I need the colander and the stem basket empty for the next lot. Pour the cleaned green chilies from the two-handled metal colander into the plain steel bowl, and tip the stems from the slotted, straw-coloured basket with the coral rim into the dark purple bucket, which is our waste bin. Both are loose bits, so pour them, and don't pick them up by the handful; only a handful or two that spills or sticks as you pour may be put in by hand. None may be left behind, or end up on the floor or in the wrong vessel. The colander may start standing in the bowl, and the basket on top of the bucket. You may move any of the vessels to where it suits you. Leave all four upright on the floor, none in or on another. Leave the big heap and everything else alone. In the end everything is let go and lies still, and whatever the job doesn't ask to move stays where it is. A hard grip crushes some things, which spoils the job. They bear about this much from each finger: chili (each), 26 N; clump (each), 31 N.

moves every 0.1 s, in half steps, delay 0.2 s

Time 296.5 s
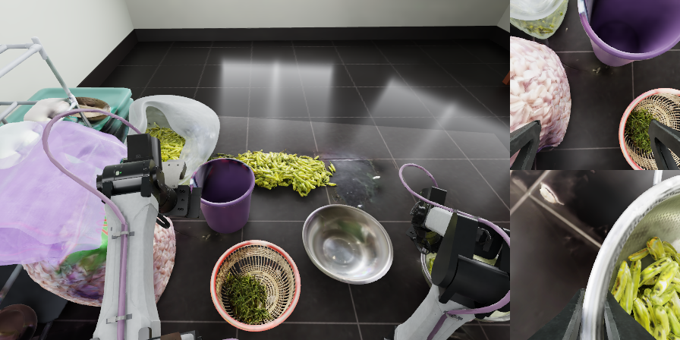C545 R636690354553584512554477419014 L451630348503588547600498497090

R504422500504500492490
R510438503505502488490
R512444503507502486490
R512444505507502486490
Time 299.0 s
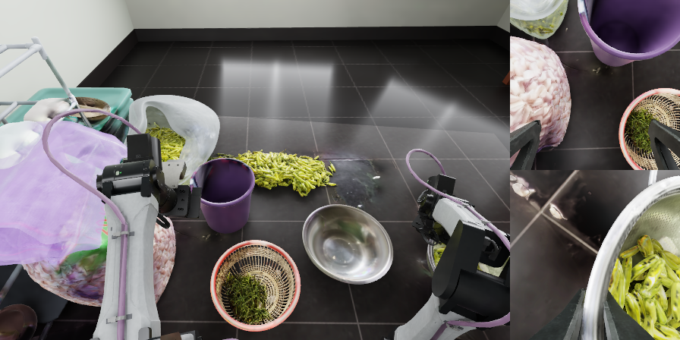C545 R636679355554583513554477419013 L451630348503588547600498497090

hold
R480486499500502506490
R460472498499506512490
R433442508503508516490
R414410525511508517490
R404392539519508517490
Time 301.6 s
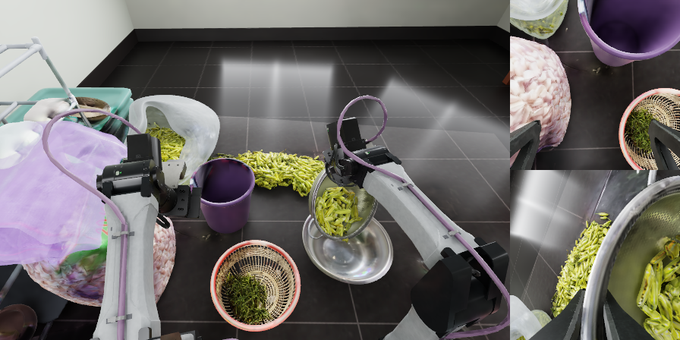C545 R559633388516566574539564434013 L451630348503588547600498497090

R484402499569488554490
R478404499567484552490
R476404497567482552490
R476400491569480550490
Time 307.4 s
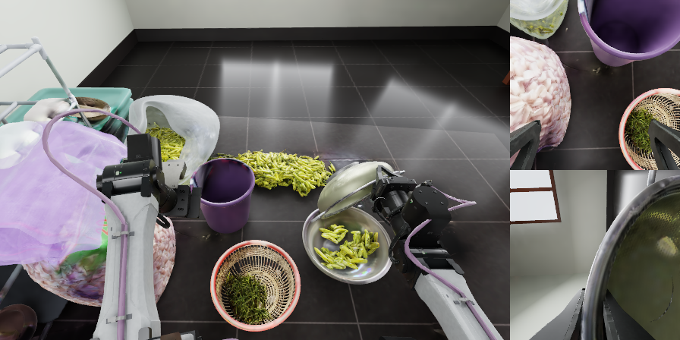C545 R577617370500508600500600492013 L451630348503588547600498497090

R552580529413490451490
R563586517411488451490
R574594504411488451490
R583598493411488451490
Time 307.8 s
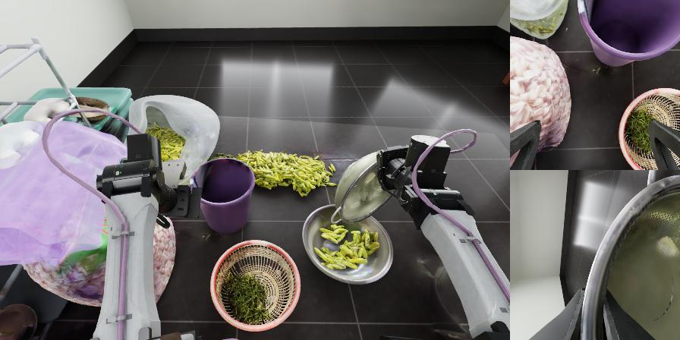C545 R583618383505540591522589460013 L451630348503588547600498497090

R591610481411488451490
R598618473411490451490
R602634464411490451490
R605644456410492453490
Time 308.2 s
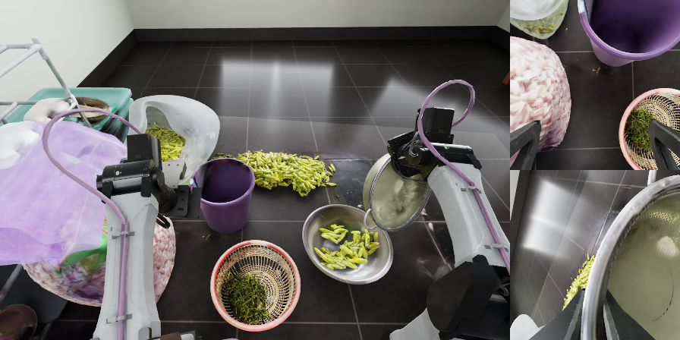C545 R598624389518565574540564434013 L451630348503588547600498497090

R603652446410492455490
R601654439410494455490
R600652431412494455490
R598648427412494455490
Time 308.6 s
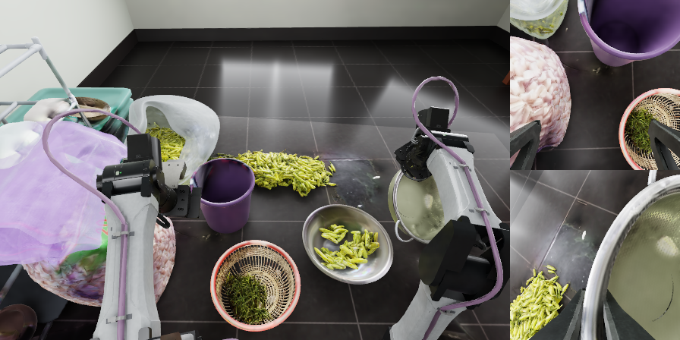C545 R615641391534579551549532419013 L451630348503588547600498497090

R596646421416496459490
R595648417418496461490
R583644414426496470490
R569640414431496476490
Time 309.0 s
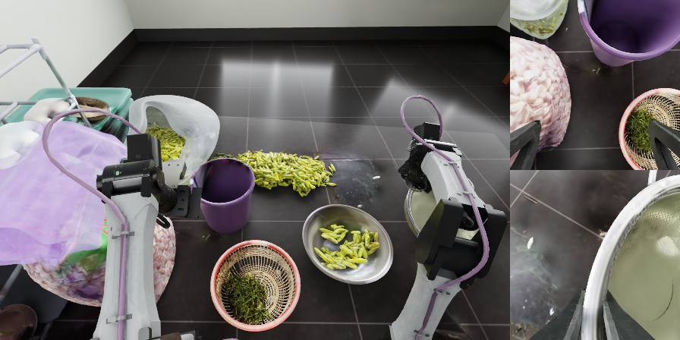C545 R630660389549582530552501414013 L451630348503588547600498497090

R545624416443496485490
R524612421450498491490
R508596426454498493490
R500590428456498496490
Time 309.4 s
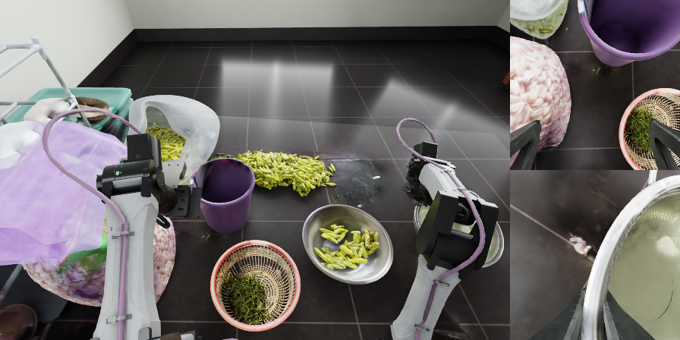C545 R641676386556581518550484415013 L451630348503588547600498497090

R494582424454496497490
R493578417452496499490
R491570417452498499490
R489568417452498501490
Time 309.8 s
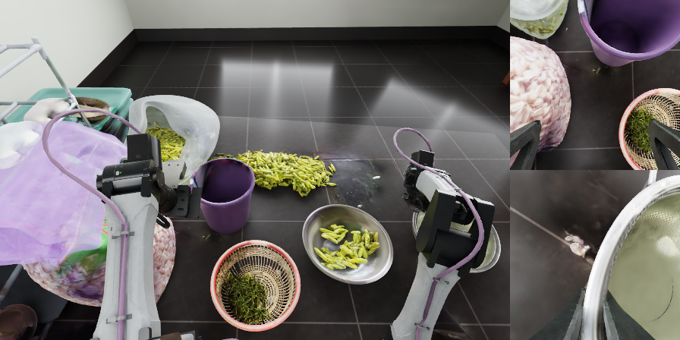C545 R642683386558580518550483415013 L451630348503588547600498497090

R486568419452498503490
R484566419454498503490
R484566419454498505490
R484566419454498505490
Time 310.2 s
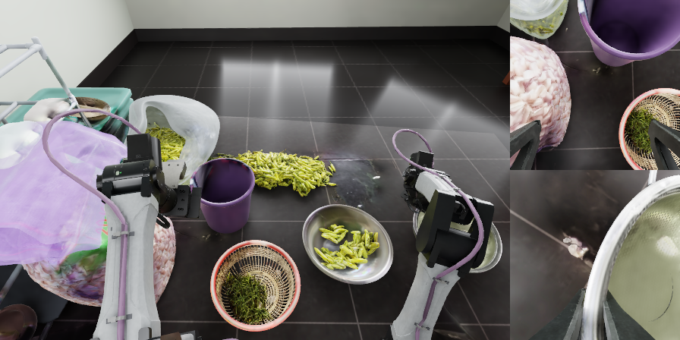C545 R643683386559579518550482415013 L451630348503588547600498497090

R482562423456498508490
R482552433462498508490
R481540445471500510490
R482528459479502511490
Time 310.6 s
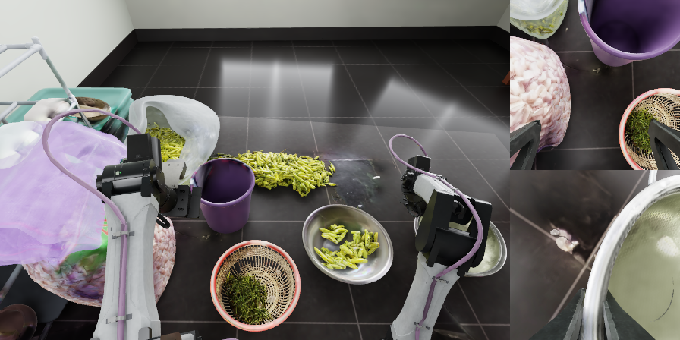C545 R643687382561578511550472418013 L451630348503588547600498497090

R484518469485502511490
R485514477491502510490
R489510485494502508490
R492506494498502506490
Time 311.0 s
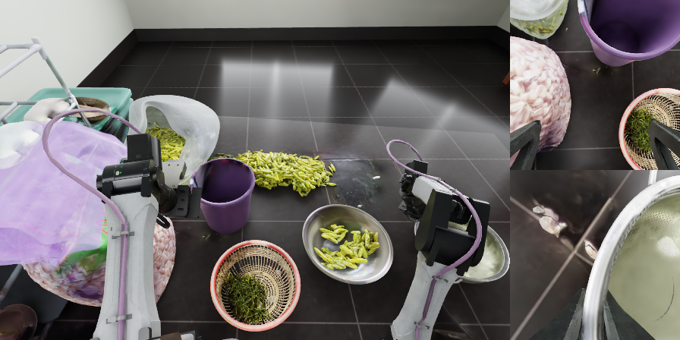C545 R642690377560580504551466421013 L451630348503588547600498497090

R494502498
R496500502
R498500504
R498500504
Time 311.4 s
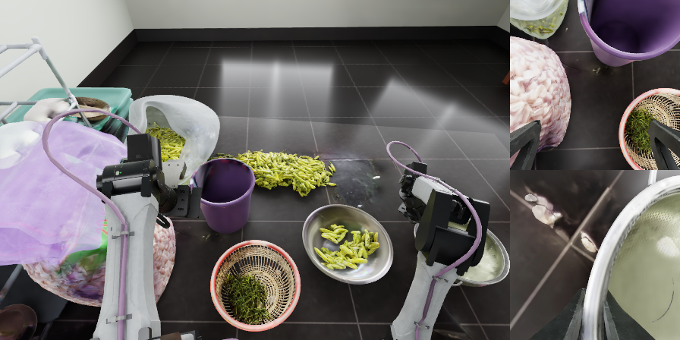C545 R641691376558581501551465422013 L451630348503588547600498497090

R498500504
R498500504
R498500506
R498500506
R498500504
R498500504
R498500504502498502527
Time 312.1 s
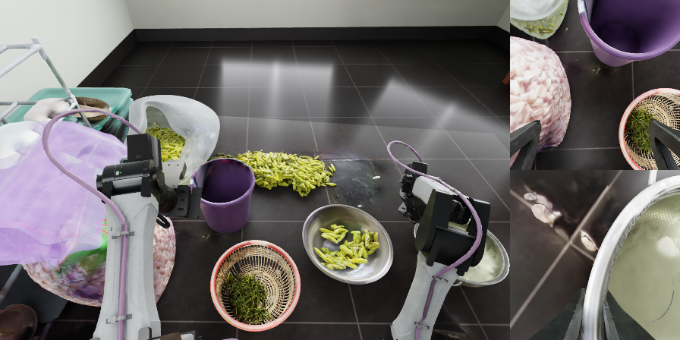C545 R641691376558582501551465421013 L451630348503588547600498497090

R498500504502500500527
R500500504502498500521
R504496504
R504496504
R504496504
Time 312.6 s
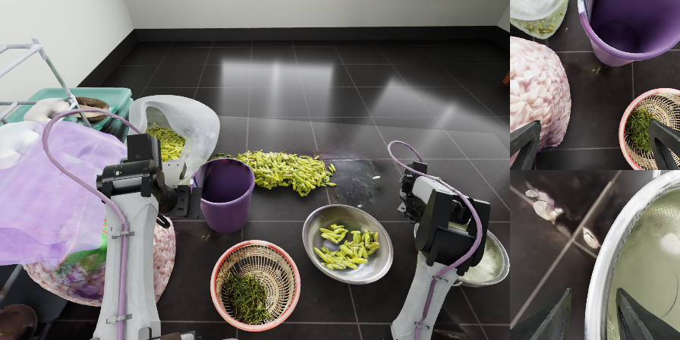C545 R640691376556583501551467421038 L451630348503588547600498497090

R499452512
R493408518
R493366518
R491346510
R486392491494500500500
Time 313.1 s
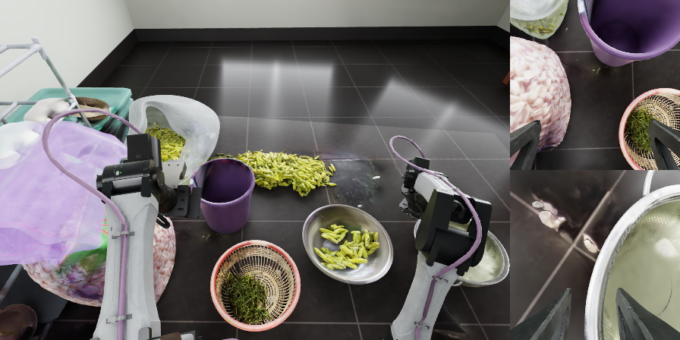C545 R641685378557582503551468420038 L451630348503588547600498497090

R485438479490500499500
R486478471488502501500
R489484477492502500500
R493480488
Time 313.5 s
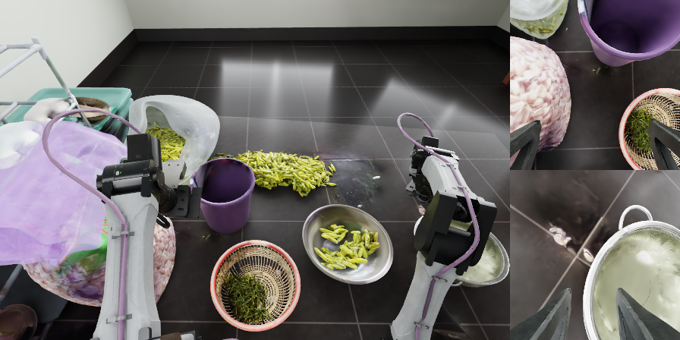C545 R641671381557582504551468420038 L451630348503588547600498497090

R494478494
R498478496
R500478498
R502478500504500496500
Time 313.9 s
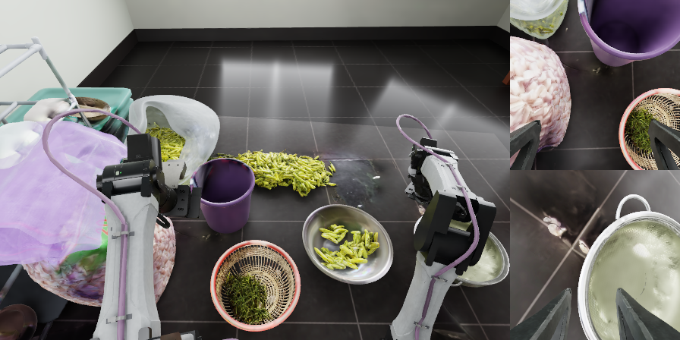C545 R640671379556583500552466422038 L451630348503588547600498497090

R502480500
R502486502
R502496502
R502504502
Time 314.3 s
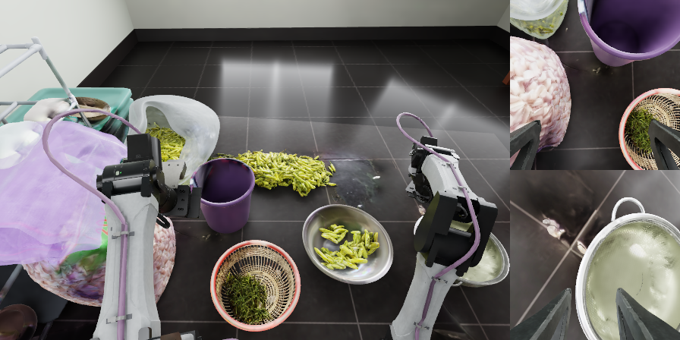C545 R640669378557582501551466421038 L451630348503588547600498497090

R500504502
R502504502
R502504502
R500504502
R500504502
R500504502
R500504502
R500504502
R500504500 L511512487504492494495
R500504500 L520524473509486488495
R500504500 L535552442513478481488
R500506500 L548564425517474475491
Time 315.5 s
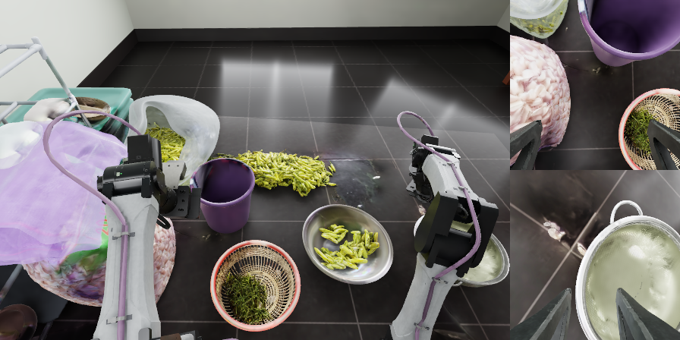C545 R640668378557582502551466421038 L452632347503589546600497499087

R500506500 L552582423520472471486
R500504500 L550590433520470467490
R500506498 L541600450518472467486
R500506498 L536606460518474469491
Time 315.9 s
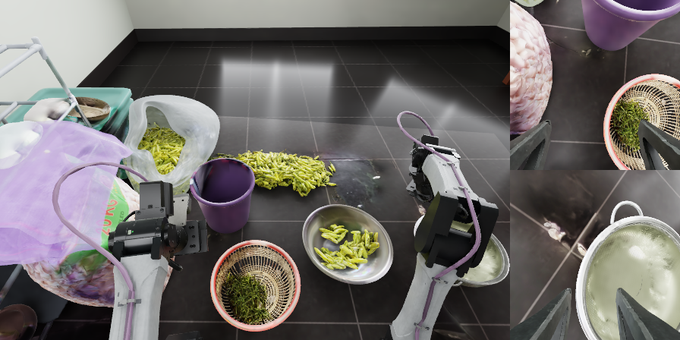C545 R640668379557582502551466421038 L458646332506586551599488510070

R500504498 L527594473516478473489
R500504498 L523580483513482477494
R500506498 L512556497509486484494
R500504498 L510542499507492488500
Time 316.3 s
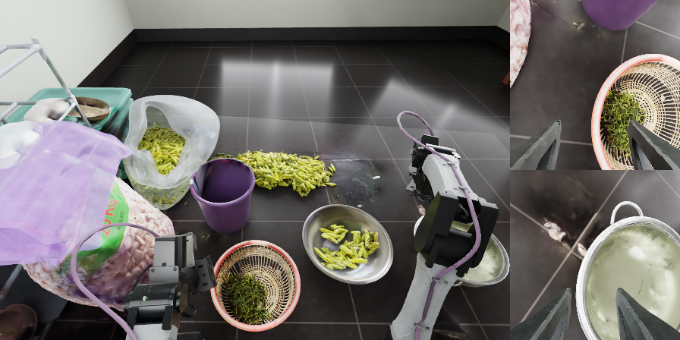C545 R640668379558582502551466421038 L464665322510582557595474519054

R498504498 L506518504506496492500
R498506500 L506504506506498494500
R498504500 L506496508506500496500
R498504498 L504496506
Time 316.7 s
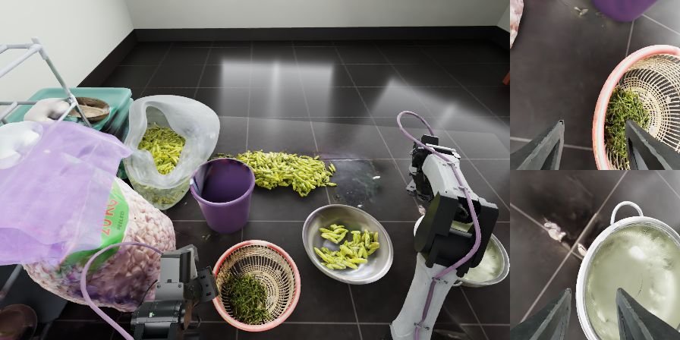C545 R640668379558582502551466421038 L465672321512580558593470523050

R498504498 L504498504
R500504498 L504498504
R500504498 L504500502
R498504498
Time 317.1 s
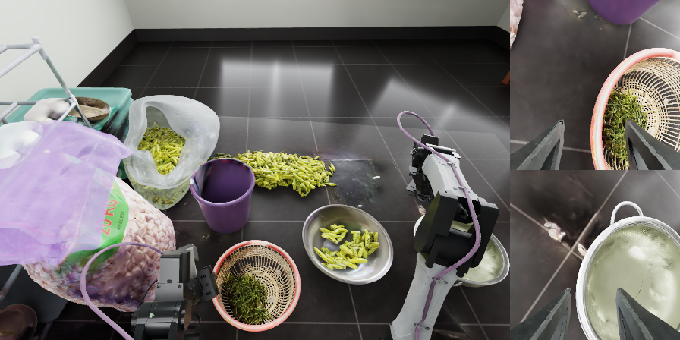C545 R640668379558582502551466421038 L465672321512579560592469523050

R498504500
R498504500
hold
hold
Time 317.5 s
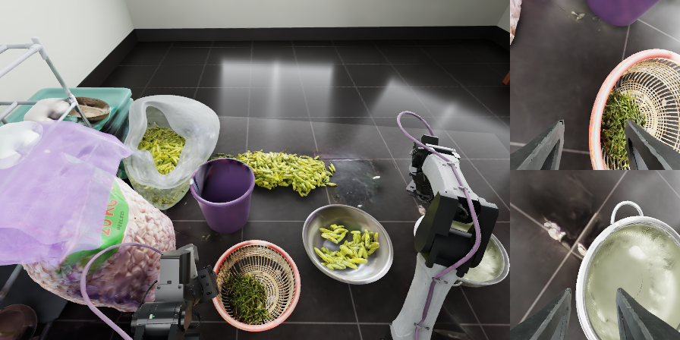C545 R640668379557582502551466421038 L465672322513579560592468522050

hold
L502508502498496500500
L504516504498492500500
L508534506498492500500
L507546510500490500500
L505550510502492502500
L505542512504492502500
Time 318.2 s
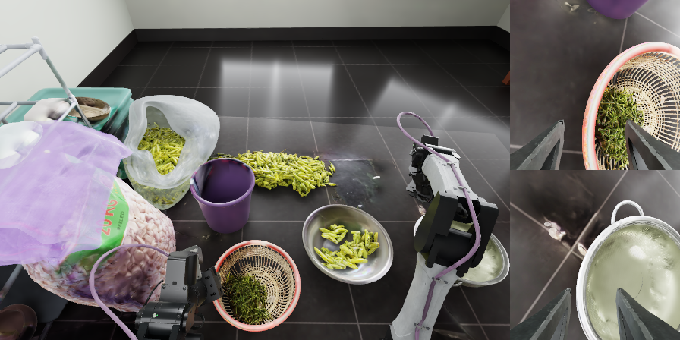C545 R640668379557582502551466421038 L468676322515580559592466522050

L503532512504494502500
L501524512504494504500
L499518510504494504500
L498518508502494504500
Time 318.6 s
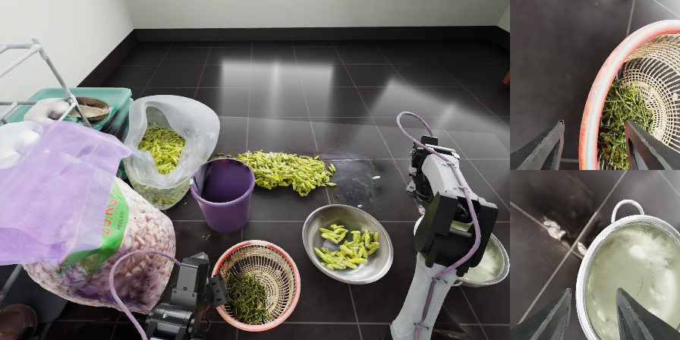C545 R640669378557582501551466421038 L471684321516580557591466522050

L496516506502494504500
L494518504500496506500
L494512502500496506500
L492506504500496506500
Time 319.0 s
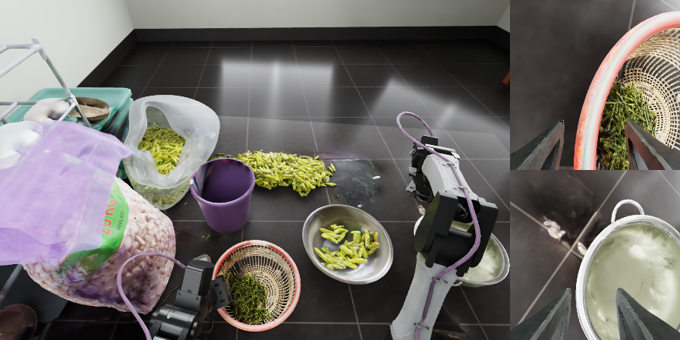C545 R640669378557582501551466421038 L472687322516580558591465522050

L490502503500496506500
L490502501500496506500
L490502501498496506500
L490502501498496506500
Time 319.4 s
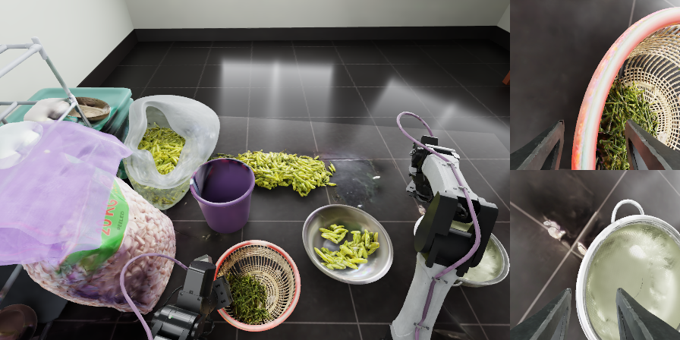C545 R640669378557582501551466421038 L473688322516580558591466521050

L492502502
L494498502
L498496502
L498496502
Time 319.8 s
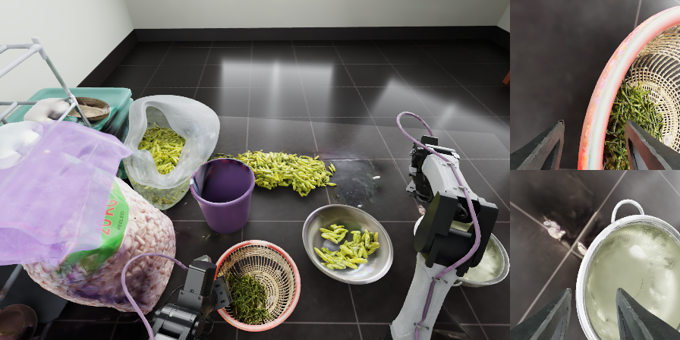C545 R640669378557582501551466421038 L472689322514581557592468523050

L500496502
L502496502
L502496502
L500496502
L502496502
L502496500
L502496500
L500496502502500498460
L500496502502500498460
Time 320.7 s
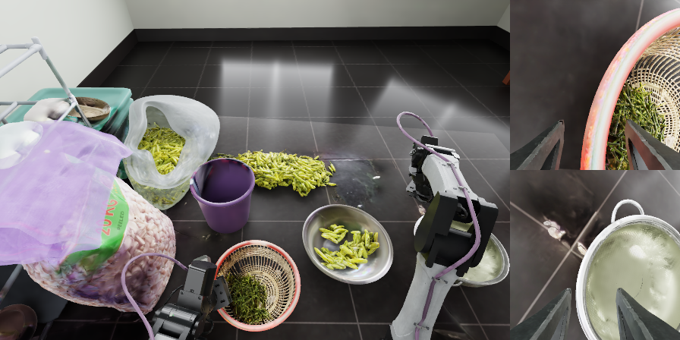C545 R640669378557582501551466421038 L471689322513581557592468524050

L502496500502500498470
L502498500500502500487
L502496502502500498488
L502496502502500498488
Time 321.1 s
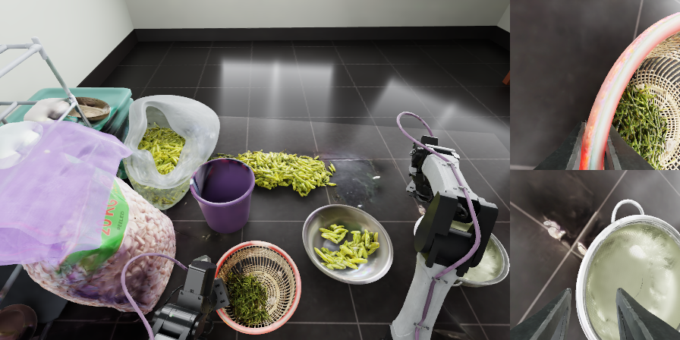C545 R640669378557582501551466421038 L471689322513581557592468523013

L504478504
L504460508504500498490
L504432508
L502416506
L500414498
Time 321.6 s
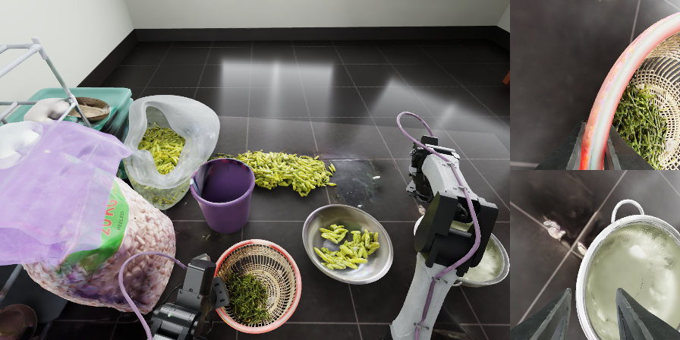C545 R640669378557582501551466421038 L471685322514580558592468523013

L499422490494500502490
L497458486490500501490
L497488486490500501490
L497510486490500501490
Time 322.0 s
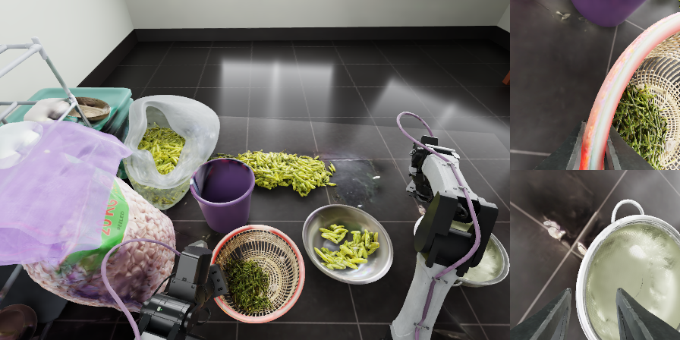C545 R640669378557582501551466421038 L472669324514578561591466522013

L499510490492500502490
L498506496
hold
hold
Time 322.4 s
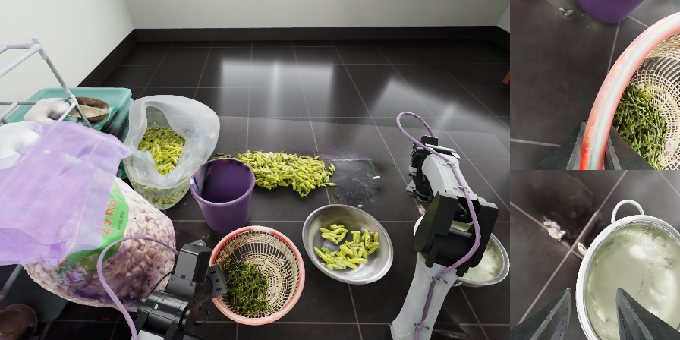C545 R640669379557582502551466421038 L471669322514580558592468523013

hold
hold
hold
L495480510500506504490
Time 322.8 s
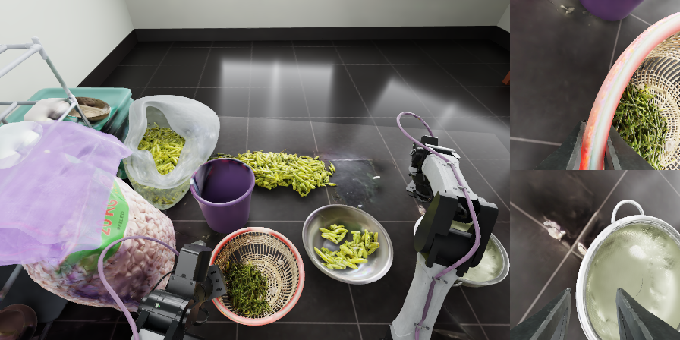C545 R640669379557582502551466421038 L471670322513581557592468524013

L491462518499510510490
L484428533499512514490
L482406543501514516490
L475396547501514518490
L475396547499514518490
